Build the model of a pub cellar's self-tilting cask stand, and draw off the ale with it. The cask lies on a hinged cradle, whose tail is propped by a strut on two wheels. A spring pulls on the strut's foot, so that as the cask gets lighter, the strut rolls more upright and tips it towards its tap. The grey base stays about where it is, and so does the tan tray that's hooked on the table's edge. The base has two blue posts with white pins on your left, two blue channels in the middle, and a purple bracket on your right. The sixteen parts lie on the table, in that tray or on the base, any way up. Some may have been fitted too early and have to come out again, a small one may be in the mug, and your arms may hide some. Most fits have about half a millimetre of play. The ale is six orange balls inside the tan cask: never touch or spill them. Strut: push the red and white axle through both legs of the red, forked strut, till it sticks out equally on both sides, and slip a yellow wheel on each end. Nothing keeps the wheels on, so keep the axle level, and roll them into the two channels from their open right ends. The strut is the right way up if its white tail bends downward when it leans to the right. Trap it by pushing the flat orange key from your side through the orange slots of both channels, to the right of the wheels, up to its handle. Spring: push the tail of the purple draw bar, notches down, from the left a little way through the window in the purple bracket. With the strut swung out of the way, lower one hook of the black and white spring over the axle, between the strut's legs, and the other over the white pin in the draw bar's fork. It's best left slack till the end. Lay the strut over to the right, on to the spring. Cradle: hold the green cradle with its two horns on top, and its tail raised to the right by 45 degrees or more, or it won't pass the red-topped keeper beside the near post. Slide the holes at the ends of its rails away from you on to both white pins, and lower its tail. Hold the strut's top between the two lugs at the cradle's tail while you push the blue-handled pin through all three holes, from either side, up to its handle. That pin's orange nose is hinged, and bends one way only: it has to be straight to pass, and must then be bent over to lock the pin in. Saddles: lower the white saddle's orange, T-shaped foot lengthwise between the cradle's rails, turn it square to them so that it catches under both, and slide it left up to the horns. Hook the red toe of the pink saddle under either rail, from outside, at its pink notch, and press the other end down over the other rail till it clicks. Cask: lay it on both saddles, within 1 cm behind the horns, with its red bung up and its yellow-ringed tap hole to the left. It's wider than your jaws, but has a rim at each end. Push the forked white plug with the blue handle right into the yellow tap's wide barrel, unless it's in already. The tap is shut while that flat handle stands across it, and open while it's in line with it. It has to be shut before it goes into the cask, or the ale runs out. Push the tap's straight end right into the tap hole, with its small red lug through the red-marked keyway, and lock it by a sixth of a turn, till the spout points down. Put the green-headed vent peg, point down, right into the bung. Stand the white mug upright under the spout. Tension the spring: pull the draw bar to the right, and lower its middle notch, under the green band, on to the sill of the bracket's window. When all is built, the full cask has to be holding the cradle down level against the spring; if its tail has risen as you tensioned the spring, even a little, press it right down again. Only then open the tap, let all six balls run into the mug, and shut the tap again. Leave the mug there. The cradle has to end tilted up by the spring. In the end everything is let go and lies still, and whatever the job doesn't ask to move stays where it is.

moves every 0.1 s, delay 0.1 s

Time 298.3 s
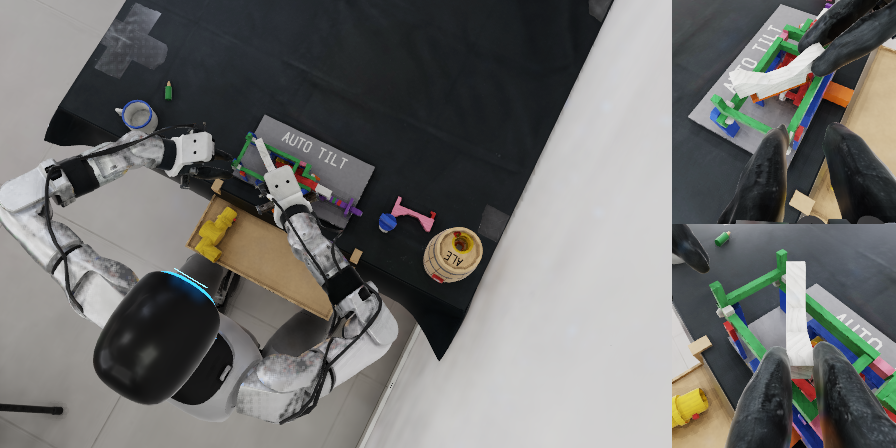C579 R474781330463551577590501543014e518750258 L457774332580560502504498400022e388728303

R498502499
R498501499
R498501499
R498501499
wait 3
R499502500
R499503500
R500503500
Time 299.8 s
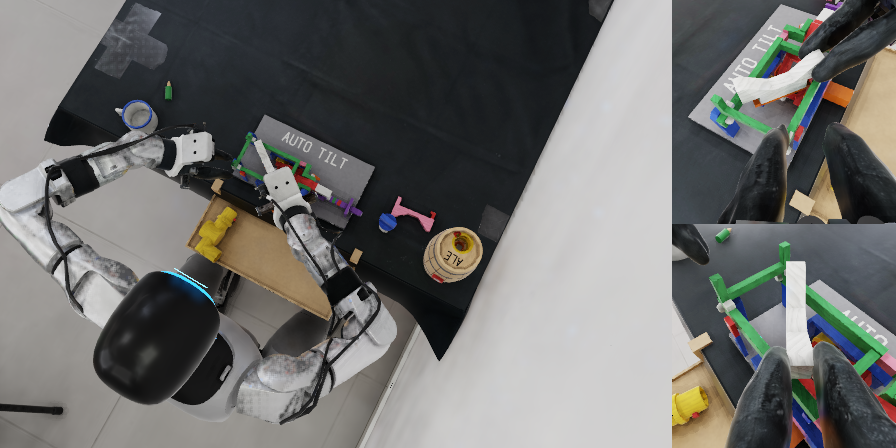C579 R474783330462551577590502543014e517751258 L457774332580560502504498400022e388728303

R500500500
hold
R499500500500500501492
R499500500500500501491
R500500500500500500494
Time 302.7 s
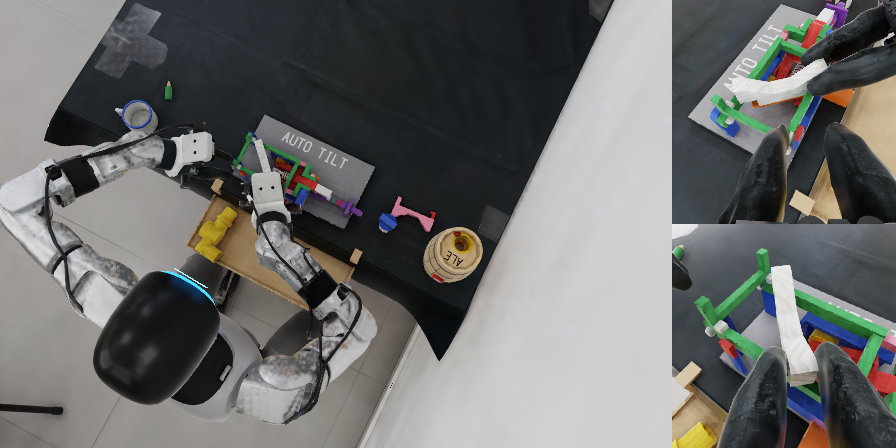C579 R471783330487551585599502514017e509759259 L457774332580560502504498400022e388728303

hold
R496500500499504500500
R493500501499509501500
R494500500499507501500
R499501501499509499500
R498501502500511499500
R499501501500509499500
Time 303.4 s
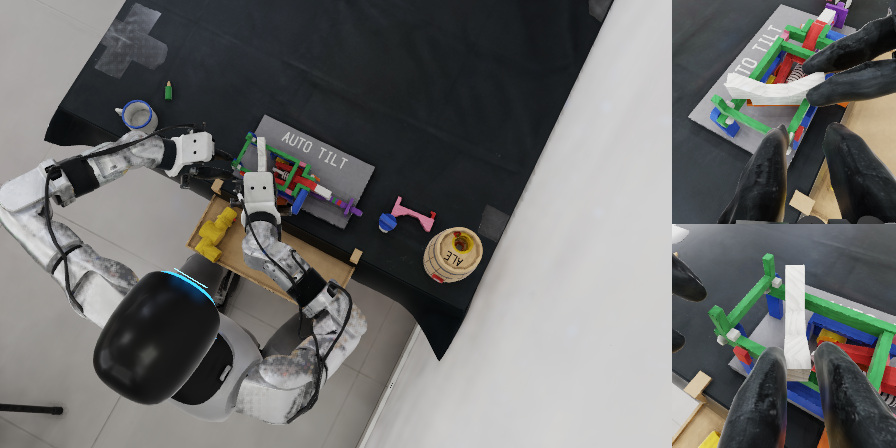C579 R468782331497551586600504502017e504761260 L457774332580560502504498400022e388728303

R500502501500510499500
R500501502500511498500
R497501503500513499500
R498501503500514498500
R500501502501509498500
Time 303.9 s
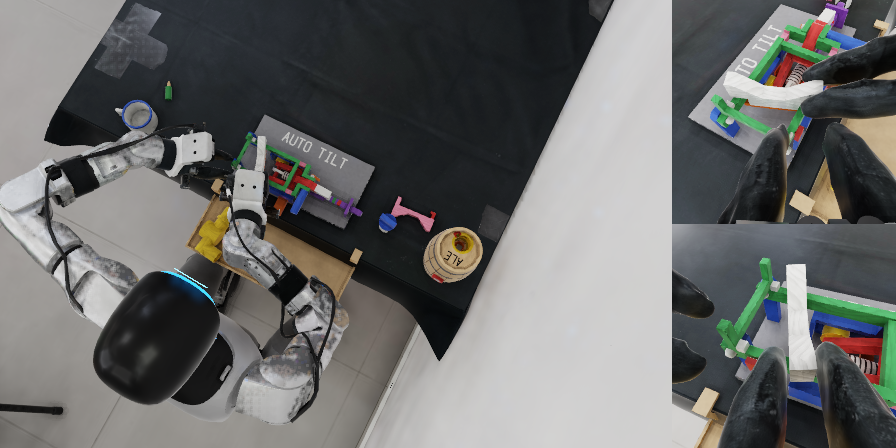C579 R466782331510552585599505485017e497763262 L457774332580560502504498400022e388728303

R502502500501505498500
R503502499
hold
hold
hold
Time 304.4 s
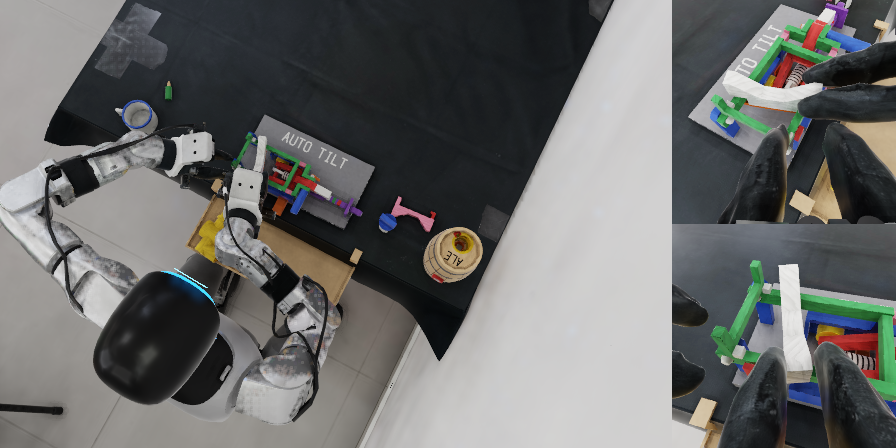C579 R467783331515551585598504480017e495764262 L457774332580560502504498400022e388728303

hold
hold
hold
hold
R500500500500500500508
R500500500500500500508
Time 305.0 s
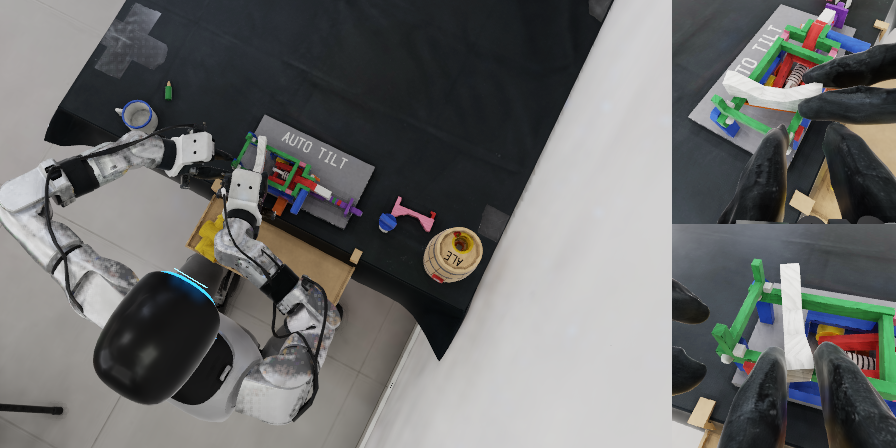C579 R466783331515551585598503481020e495764262 L457774332580560502504498400022e388728303

R500500500500500500505
hold
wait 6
R499489496
R499478492
R505477487
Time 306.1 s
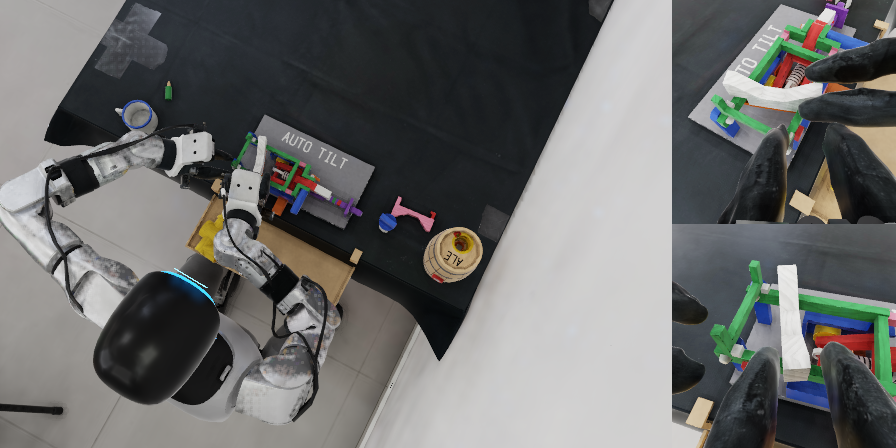C579 R467780330516551585598502480024e496764261 L457774332580560502504498400022e388727304

R515483485
R524491484 L506495499501499506478
R528495483 L511490499503498513478
R531497482 L515491496503498517491
R532497482e523500472 L513498494503497519500
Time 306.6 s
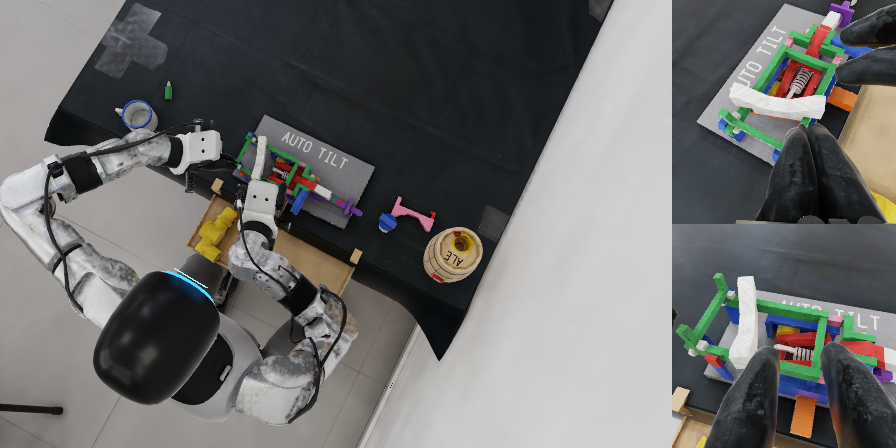C579 R478776323518551584598501479024e504763256 L461771332573568506505503400000e391727306

R531496482e521499470 L512505494502497519500
R533496482 L511508494502496520500
R532495484 L509511495502496519500
R527495486 L507511495502497518500
R520495490 L504510497502497515500
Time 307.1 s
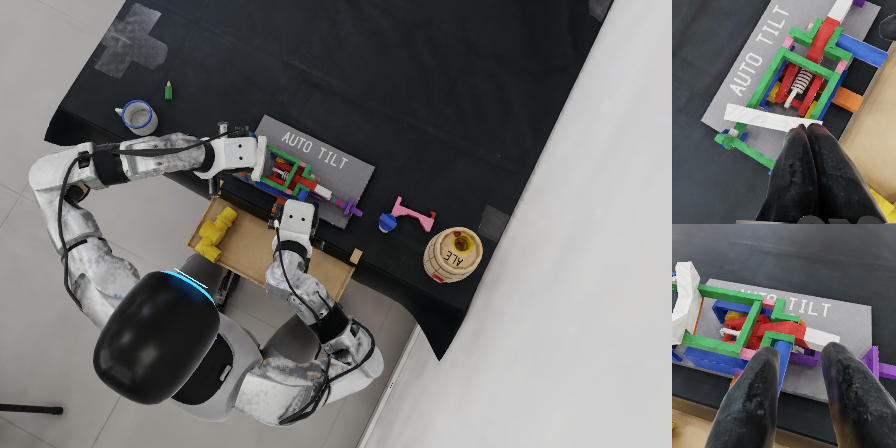C579 R492776315517551584598501480024e513761244 L467772330554584512507509401000e402728313

R511496494 L506510499503497514500
R505497498 L507511499503497514500
R501498500 L508509498503498512500
R502499499 L504509500502498510500
R502499499 L503507500502499507500e516494504
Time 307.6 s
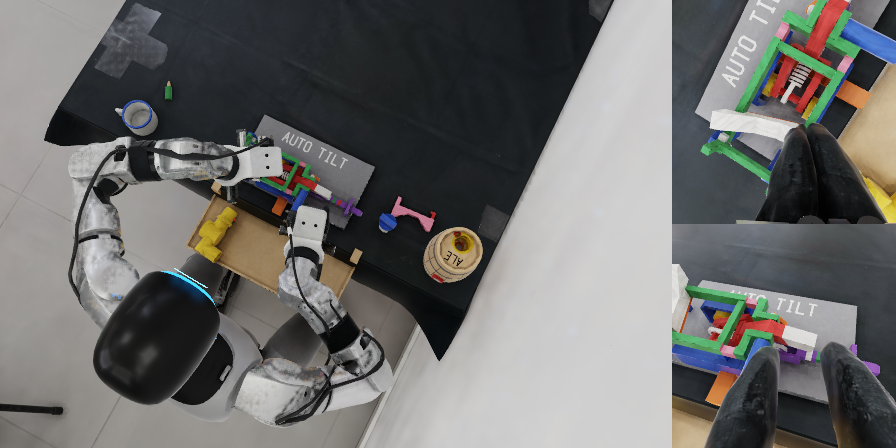C579 R494776314515550585598503481024e516760240 L470776330537591516509514401000e414730317

R502499499 L505506500502500506500e513491503
L505506499501500505500
L504507498501500504500
L505505499501500503500
L505503499501500504500e511492502
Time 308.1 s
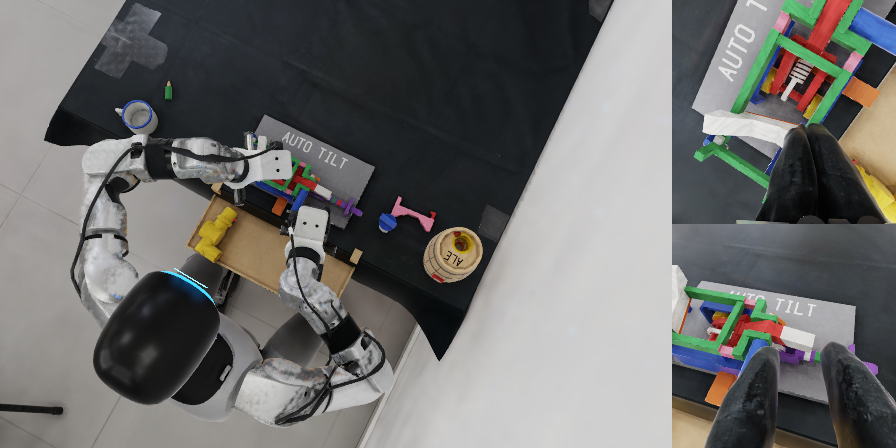C579 R495775314515551585598503481024e516759240 L471779330531593519509516402000e418729318

L505502499501501503500e509489502
L503502499
L501502499
L502499500
L502498500
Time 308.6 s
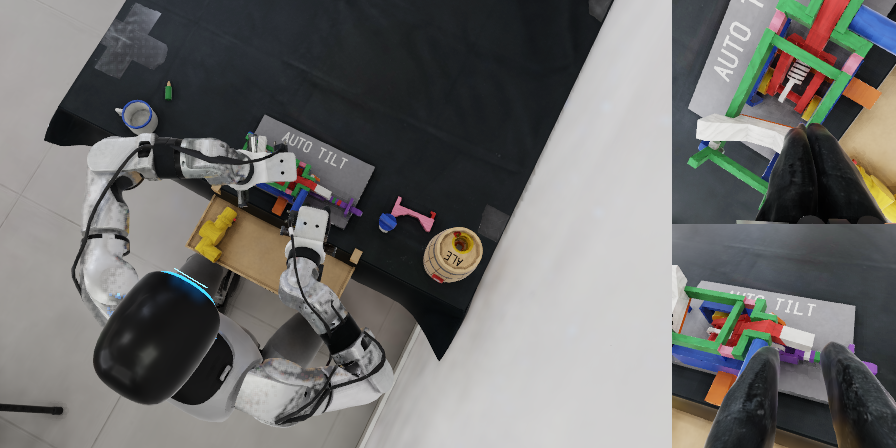C579 R495775314515551585598503481024e516759240 L472780329528594518509517402000e420727319

L503498501
L502498501
L502499500
hold
hold
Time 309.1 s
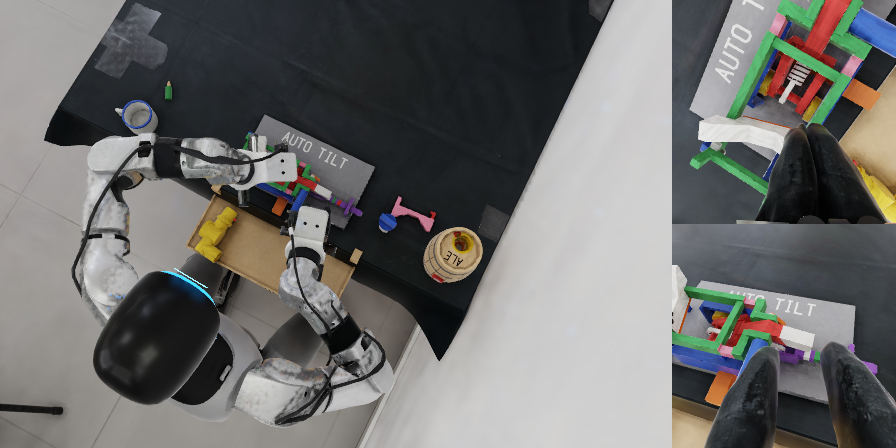C579 R495775314515551585598503481024e516759240 L472779329528594519508517402000e420727319

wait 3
L501507501
L503515503
L499516504
L494512505
L489506505
L488504505
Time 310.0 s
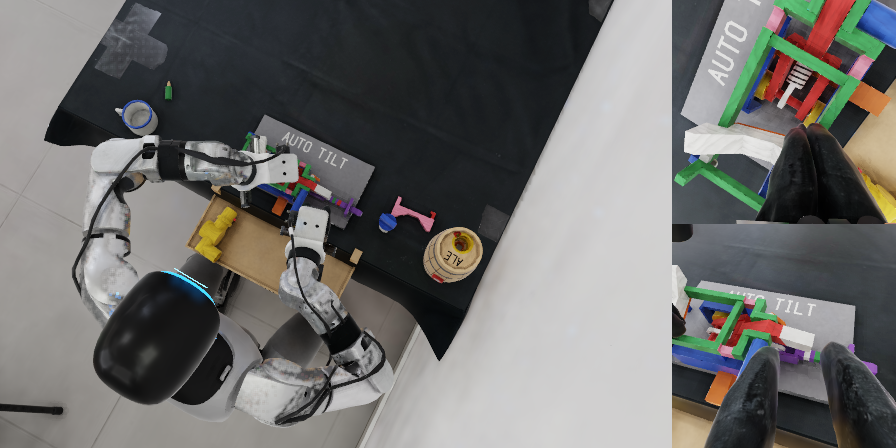C579 R495775314515551585598503481024e516759240 L472784331528594519508517402000e420729318

L487503504
L489503503
L491502502
L493502501
L493502501
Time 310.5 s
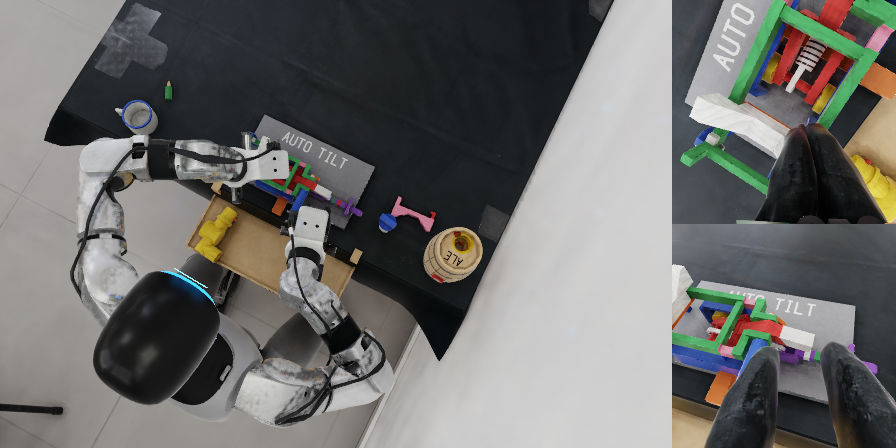C579 R495775314515551585598503481024e516759240 L468784332529594519508517402000e416728318

L493502502
L491502502
L491503503
L493503502
L495503501
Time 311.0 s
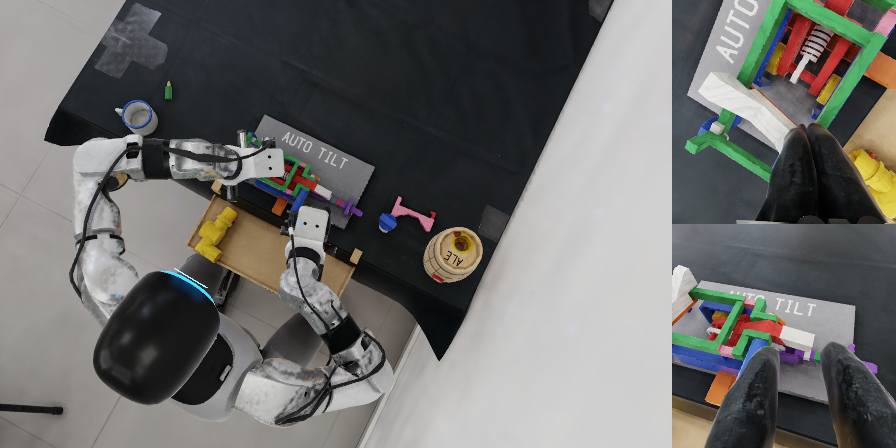C579 R495775314515551585598503481024e516759240 L466784333529594519508517402000e415727318

L496502500
L496502500
L496502500
L496502500
L497502500
L497502500
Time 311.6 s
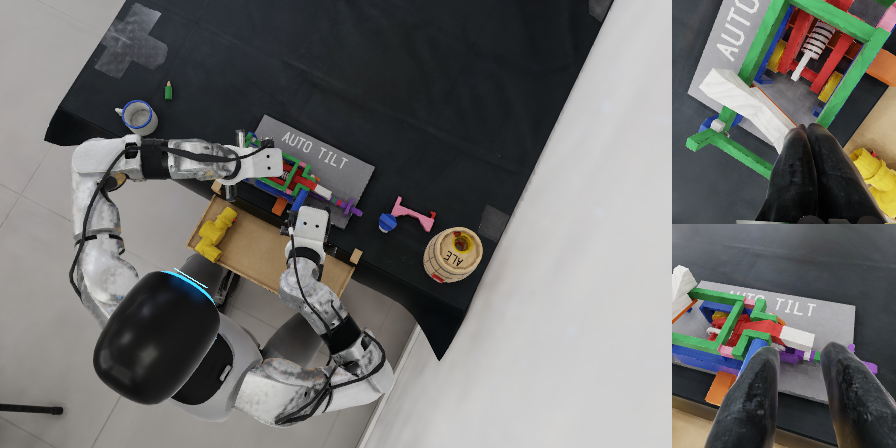C579 R495775314515551585598503481024e516759240 L466784333529594519508517402000e414727318

L498502500
L498501500
hold
hold
L507499502
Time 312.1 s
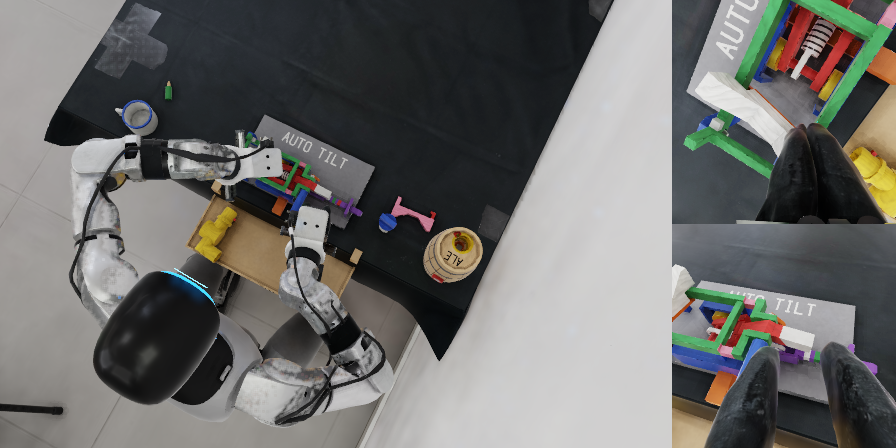C579 R495775314515551585598503481024e516759240 L466784333529594519508517402000e415727318

L514497504
L518497511
L519496518
L513497516
L511498515
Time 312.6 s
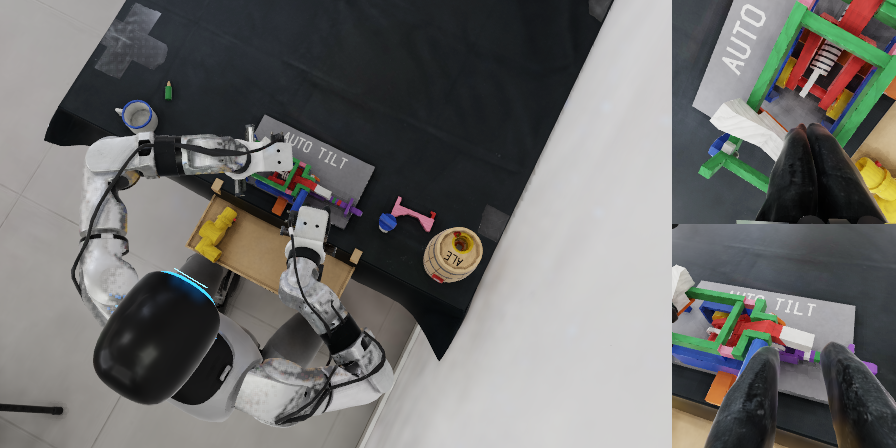C579 R495775314515551585598503481024e516759240 L470785337527595518509516402000e420727319

L510497514
L512496514
L505496512
L502497509
L500496508
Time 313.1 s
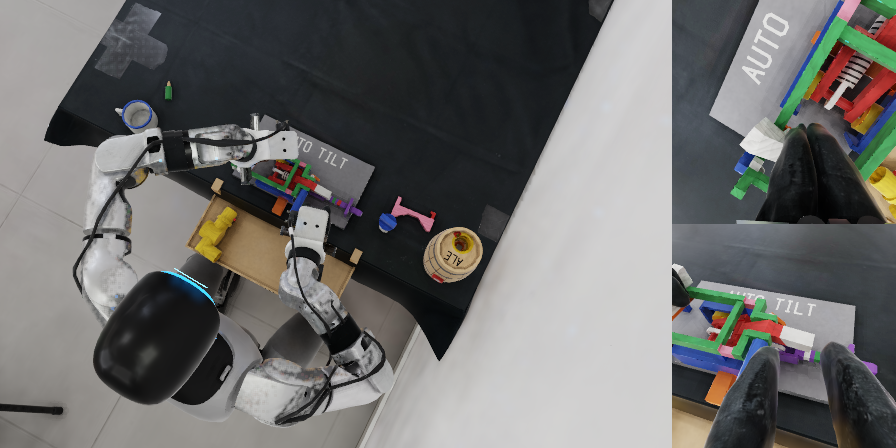C579 R495775314515551585598503481024e516759240 L471785341527595517508515402000e422726319

L501496506
L499495507
L498495509503500499500
L497496509
L500496506
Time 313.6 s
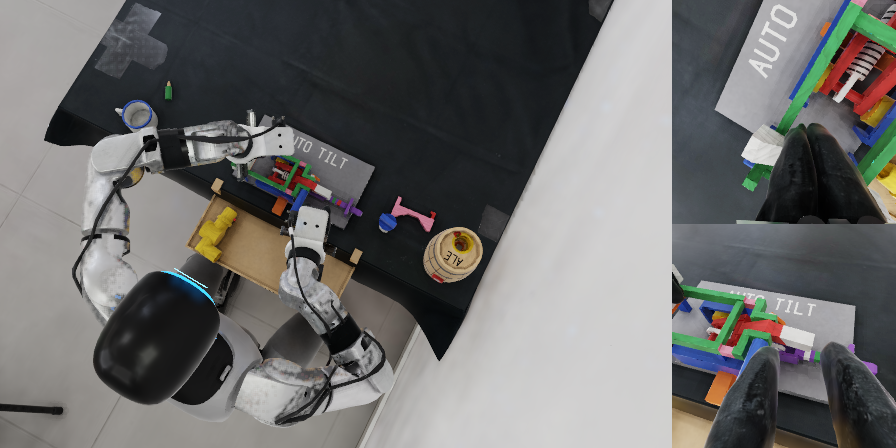C579 R495775314515551585598503481024e516759240 L470785342528595517508515401000e421726319

L500496506
L500496506
L500496506
L500496506
L500496506
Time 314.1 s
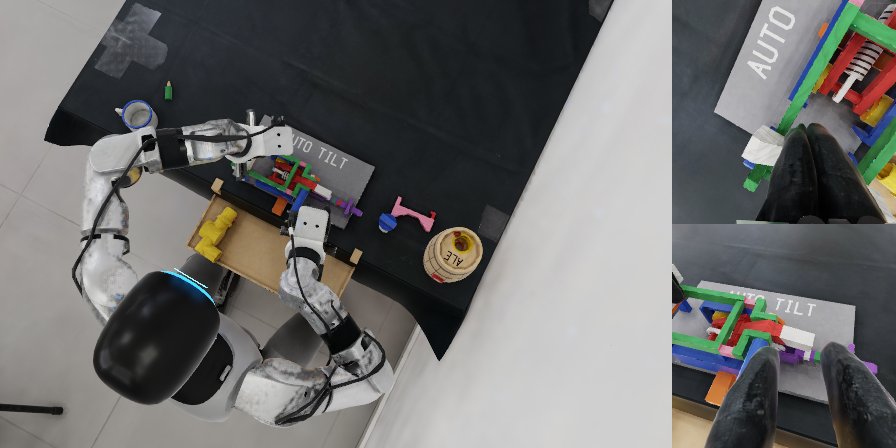C579 R495775314515551585598503481024e516759240 L470785342529594516507515401000e421726319

L500496506
L500497506
L500497505
L499498504
L499499503
L499500502
hold
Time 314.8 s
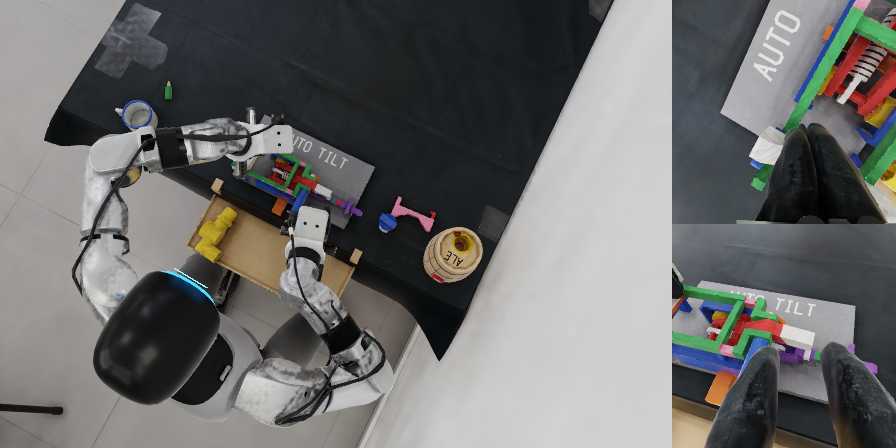C579 R495775314515551585598503481024e517758241 L470784343529594518507516402000e420725319

hold
R509499507496495497491 L501494499
R519497515492491494491 L503487497
R526499516488489491494 L501480494
R525503512487489492500 L501477489497500499500
R524506508487488492500 L503485487496502499500
R525506507487488492500 L507494485495503498500
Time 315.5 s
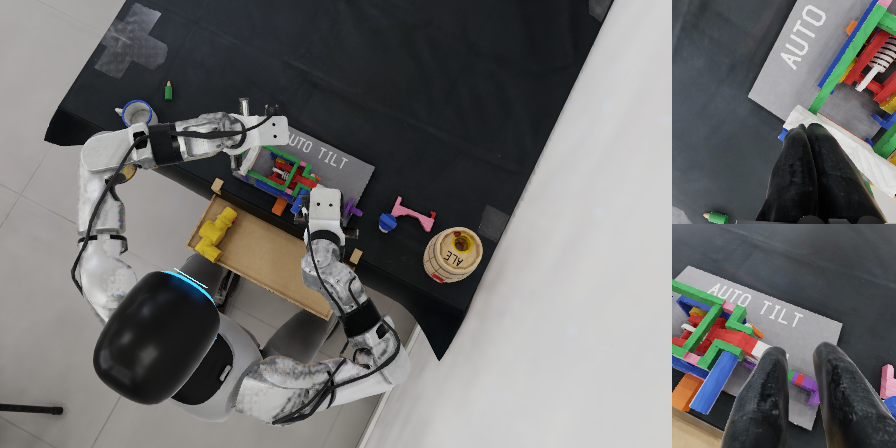C579 R503774320508560580599490498016e523749246 L468776346526593524511522403000e419722319

R525506506487489491500 L508501487495503498500
R525507505487489491500 L508501488495503498500
R526507504488489490500 L508501488495503498500
R527507503488489490500 L508502488495503498500
R527507503488489489500 L507501490496503498500
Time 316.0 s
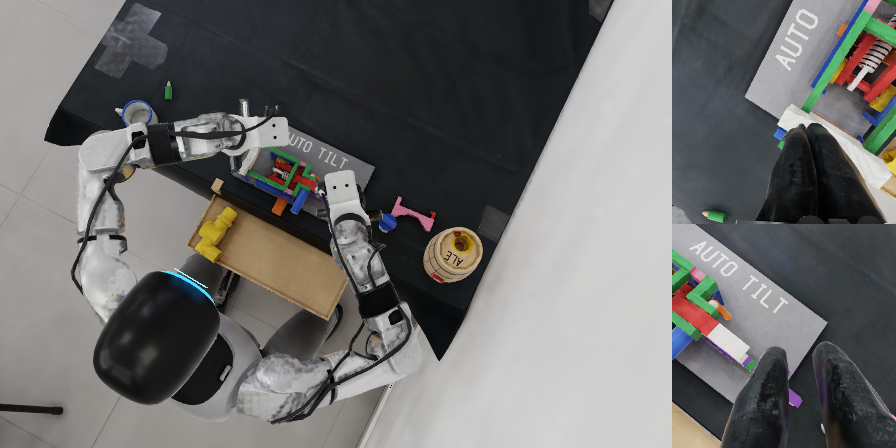C579 R511777322500573568596481521016e526739251 L469776344527594522510520402000e419721319

R527506503488490489500 L504500494498502499500
R527507502488490489500 L502501496
R528507500488490489500
R527507500489490489500
R526506501490489489500
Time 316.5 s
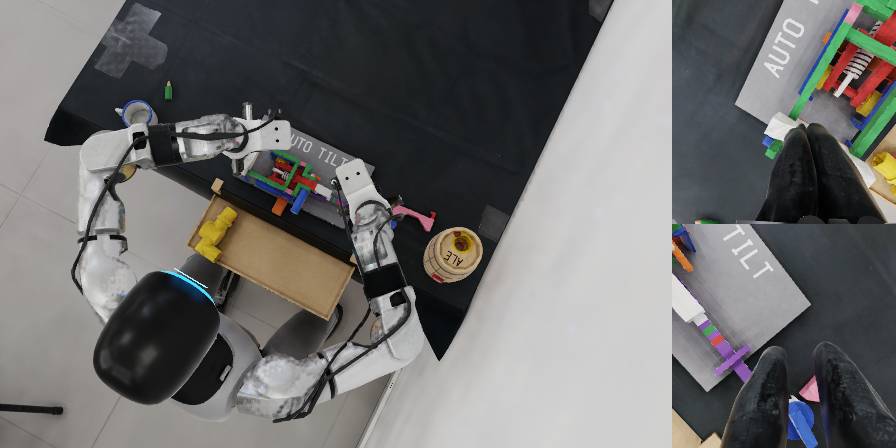C579 R519780322499584554586473543016e526732256 L470776342528594519508518402000e420721319

R525505501490489489500
R525505500490488489500
R525505499489489489500
R525505499489489489500
R524505498490489489500
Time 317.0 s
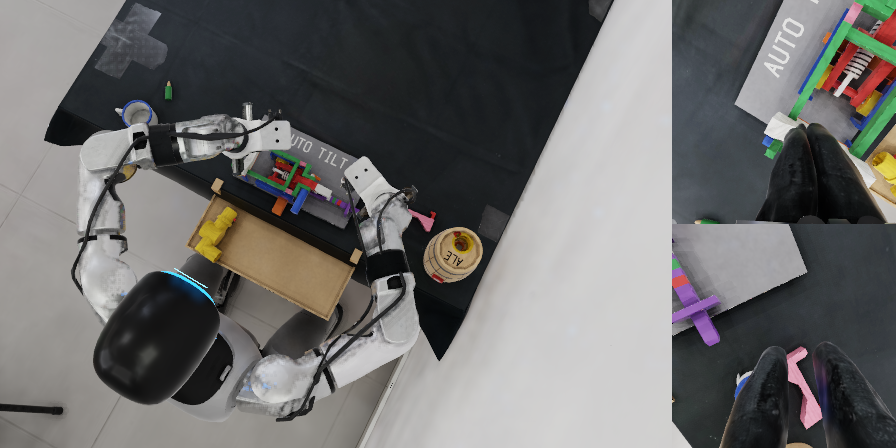C579 R526784321501592539572472563016e524728261 L470776342528594519508518402000e420721319

R525505497490489488500
R524505496490488488500
R523504497490488488500
R523504495491489489500
R522503495492490489500
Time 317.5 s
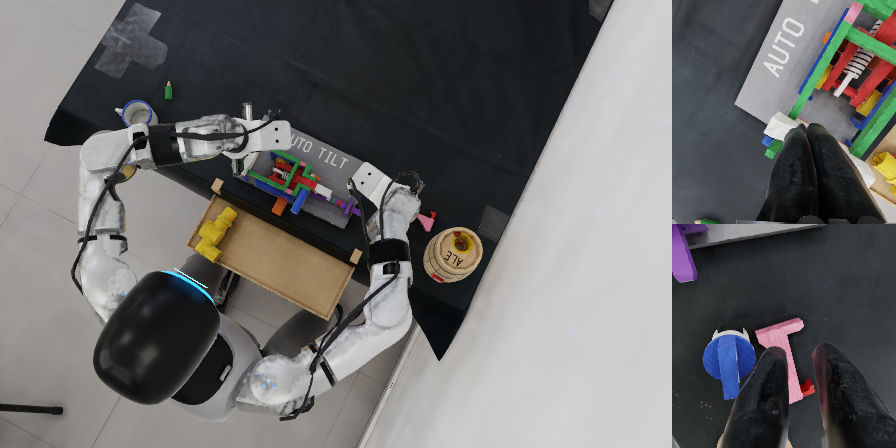C579 R533789319508597525554475580016e522728265 L470776342528594519508518402000e420721319

R518500497495493491500
R514500497496495493500
R512499497497496494500
R510499497498497495500
R510499498498498495500
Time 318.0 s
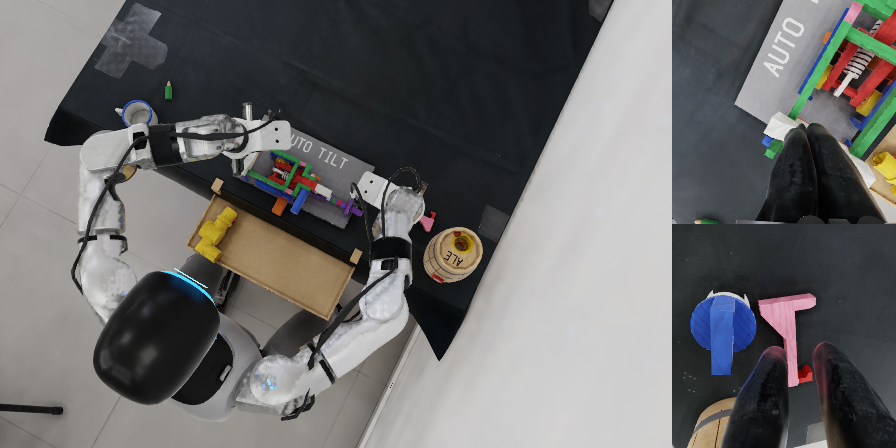C579 R537792316513597518544478587016e521729266 L470776342528594519508518402000e420721319

R509499498499498495500
R509499498498498495500
R509499497499498496500
R509498498499499496500
R509497499500500497500
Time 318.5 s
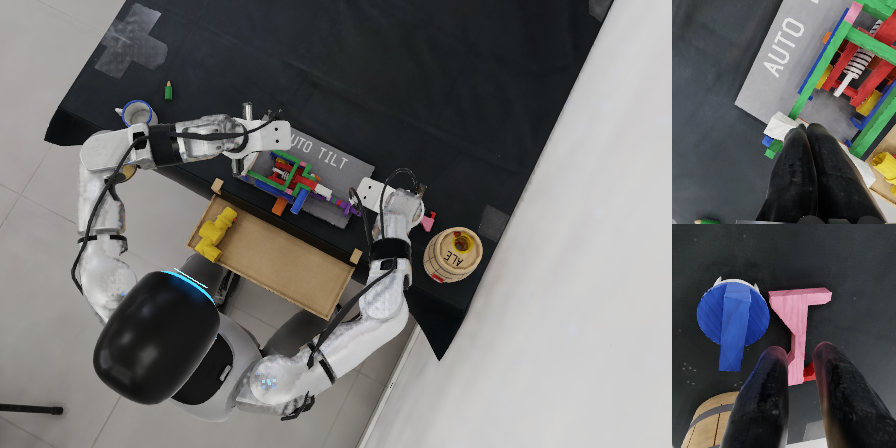C579 R537794314515598515539480590016e521729266 L470776342528594519508518402000e420721319

R508496501500501497500
R508495502
R508495502501502497500
R508494503501502497500
R506495503
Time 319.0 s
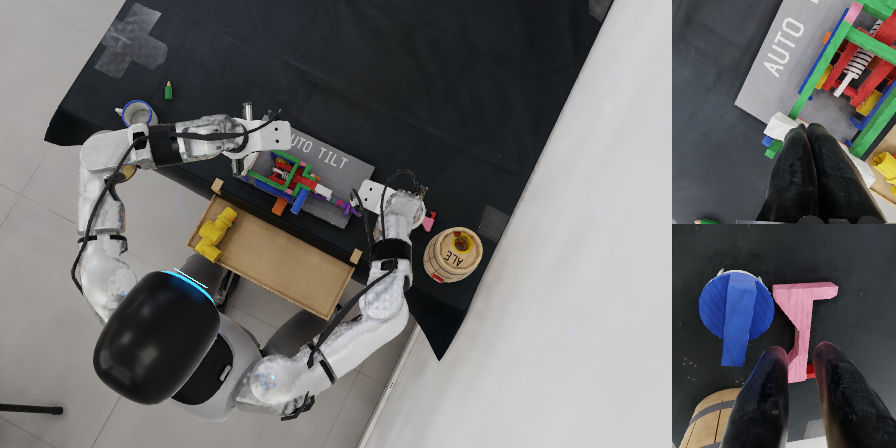C579 R538794314516598515539480590016e521729266 L470776342528594519508518402000e420721319

R504496502
R502498501
R501498501
hold
hold
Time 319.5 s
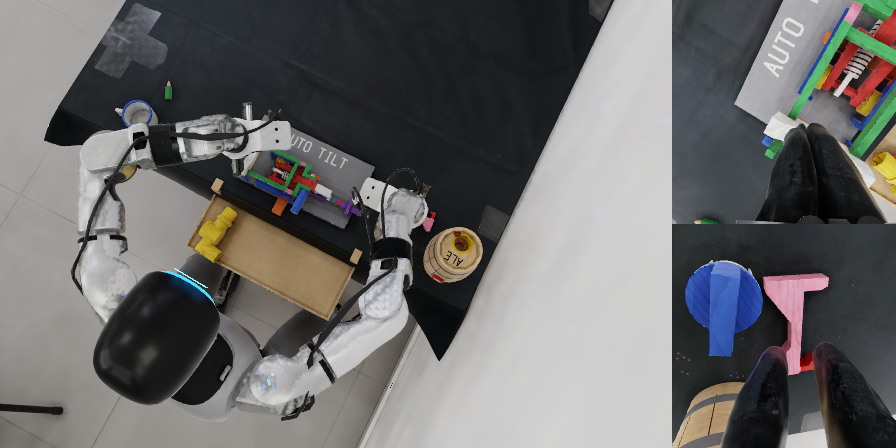C579 R539793314518597515539479590016e521730266 L470776342528594519508518402000e420721319

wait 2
R502507501
R503512502
R503515502
R504513500
R503511500
R502507500
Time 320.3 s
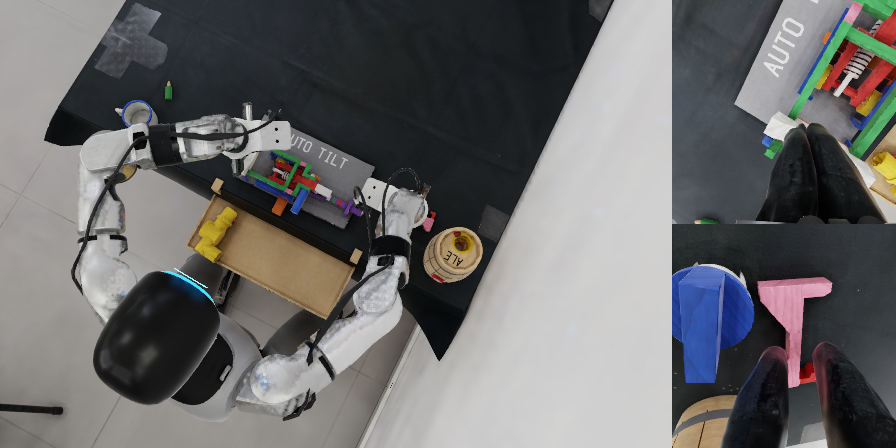C579 R540797315518597515539479589016e519733268 L470776342528594519508518402000e420721319

R502506500
R502507499
R501509499
R502509499
R502508499
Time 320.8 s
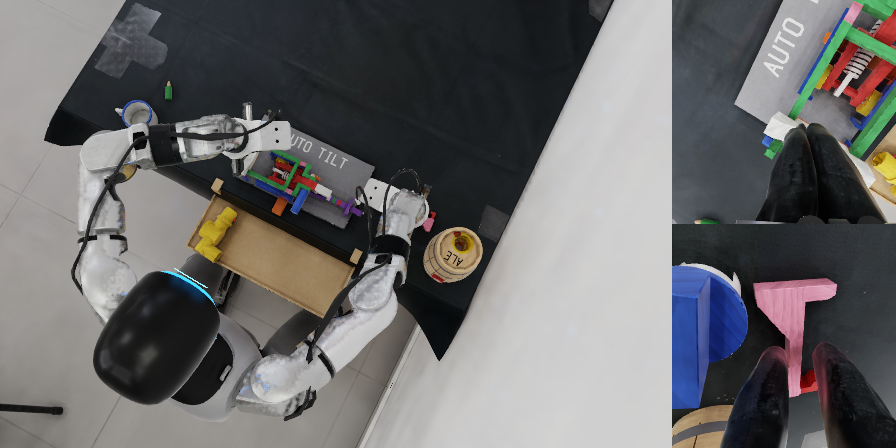C579 R541800316518597515539479589016e517735269 L470776342528594519508518402000e420721319

R501505499500500500484
R501503499500500500484
R500502498500500500493
R500502498500500500493
R500503498500500500493
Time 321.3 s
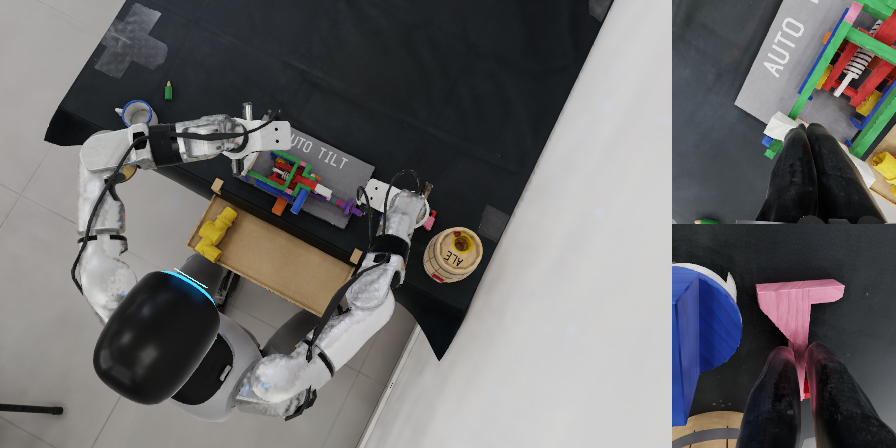C579 R541800316518597516539478590008e516736270 L470776342528594519508518402000e420721319

R500502499
R500502499
R500502499
R500502499
R500502499
R500502499
R499502499
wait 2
R499502499
R499502499
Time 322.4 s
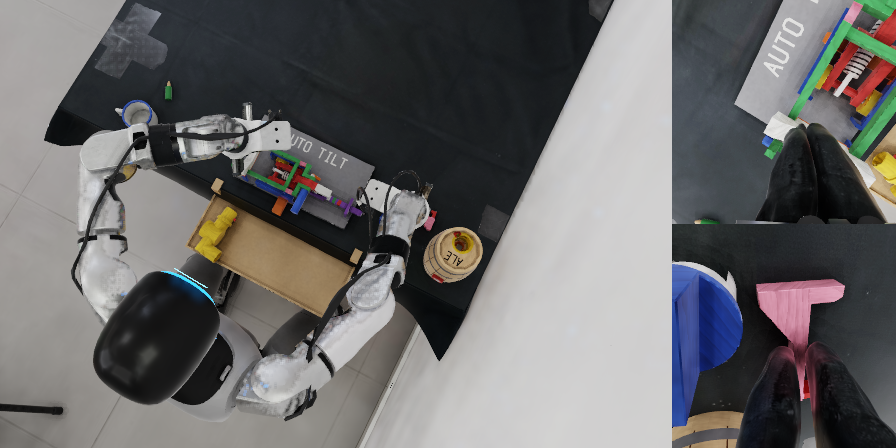C579 R541800316518597516539478589008e517735269 L470776342528594519508518402000e420721319

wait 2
R499496499
R500490499
R499479499
R500468501
R499475502
R497488501
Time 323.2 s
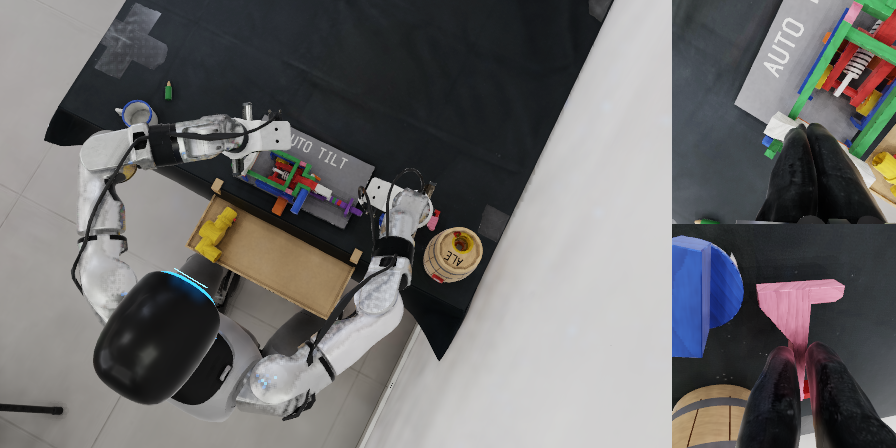C579 R542793315520597516539478589008e519731267 L470776342528594519508518402000e420721319

R497496502
R499495502
R500495503
R500495503
R500496502
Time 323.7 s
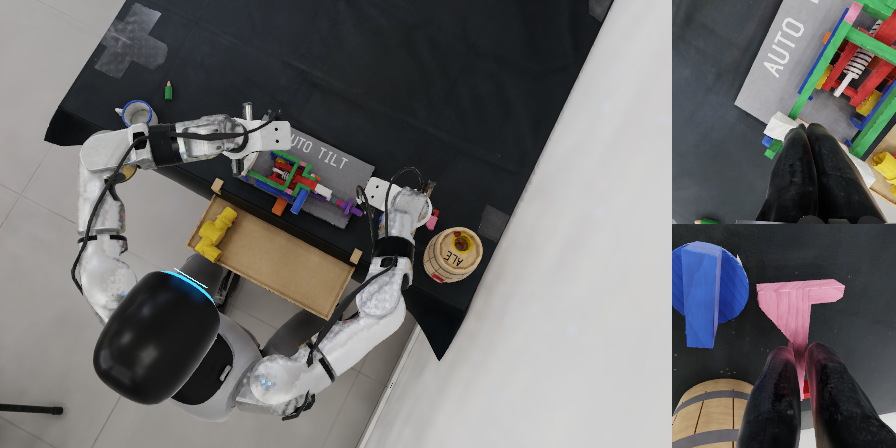C579 R541793315519597515538479590008e520730267 L470776342528594519508518402000e420721319

R500497502
R500498501
hold
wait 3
R499491503500499502493 L502500493502506499525
R498482506500498503493 L504500487504513498525
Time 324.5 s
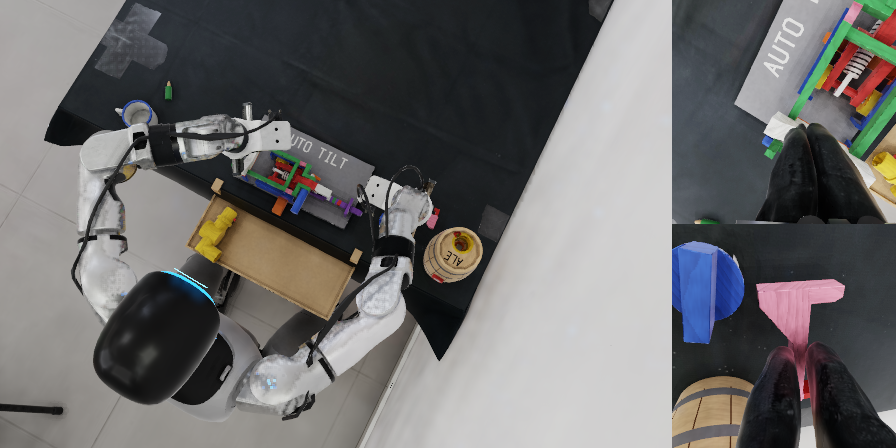C579 R541792316518597515538479590008e520729267 L470777342528594519507518402007e419721319

R493471508500497507493 L506500482506518497518
R488466507500497511493 L506500482508519496500
R490477504500498509493 L504500487505513497500
R484480502501496511493 L505500488506513497500
R478478500500495514493 L505500486506514497500
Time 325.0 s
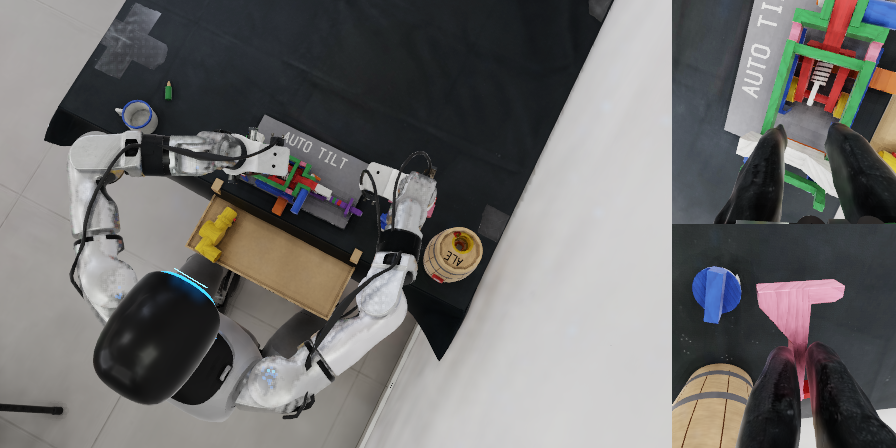C579 R538780318506599516537483591008e520724267 L472777334537591518486525404025e415721318

R470475499501493518493 L506500483508517497500
R465480498501492519493 L506500481508519497500
R464486494501492520493 L506501480508519497500
R462490493501492520493 L505501481507519497500
R460496490502492520493 L506501480507519496500
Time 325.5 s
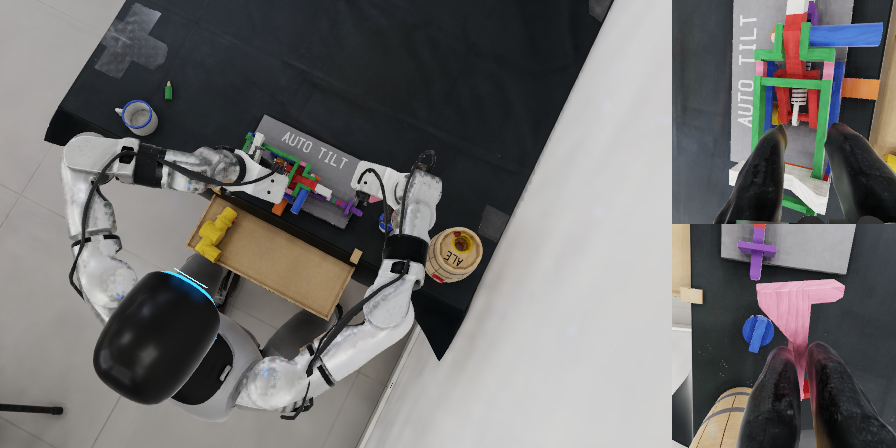C579 R525771316479596517532491594008e523721264 L475777326546587516463536414025e413721318

R459502487501492520493 L505501480507519496500
R457508485501492519493 L505501479507519497500
R457510485501492519493 L505501480507519497500
R469507489501495513493 L503502486505513498500
R471510489502495512493 L504501487505513498500
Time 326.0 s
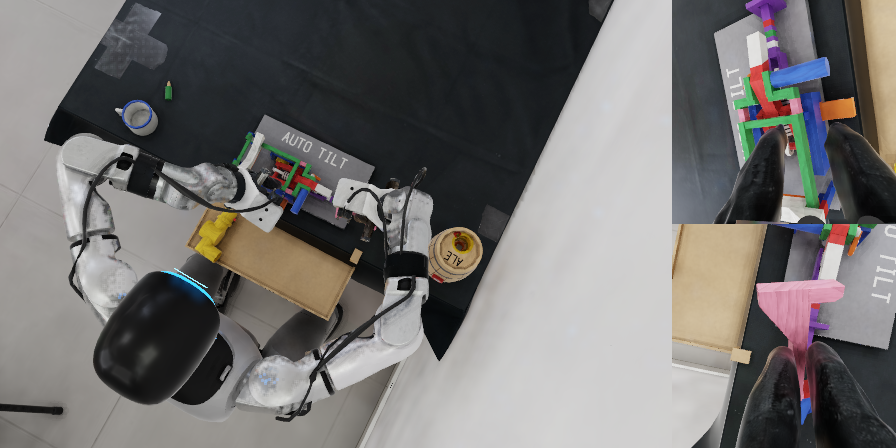C579 R510775309454588513524499597008e526724258 L477777318554583511445545430025e412721318

R469514487502495513493 L504501485506515498500
R474513488501496512493 L503501487505513498500
R474513489502496511493 L503501485505514498500
R474518486502496511493 L504501484505515497500
R477516487501497509493 L503501486505512498500
